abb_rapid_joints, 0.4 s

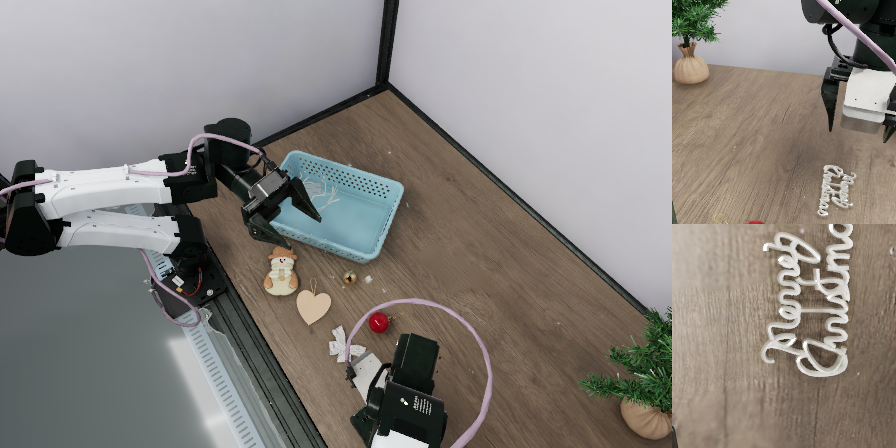R joints 36 65 47 -65 0 -55, 154 -194 96, 9 8 -99, 100 0 9, 71. L joints -14 42 28 2 62 10, 183 108 258, 23 -97 -12, -97 -23 0, 71. Camera 29 -214 832, 31 44 -84, 82 -57 0
T_ROB_R: MoveAbsJ [35.8,65.0,47.1,-64.7,-0.3,-54.7], vmax, fine, tool0;
T_ROB_R: g_MoveTo 70.9;
T_ROB_L: MoveAbsJ [-13.5,42.1,28.1,1.7,62.4,10.4], vmax, fine, tool0;
T_ROB_L: g_MoveTo 70.6;

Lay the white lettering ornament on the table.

Stop;
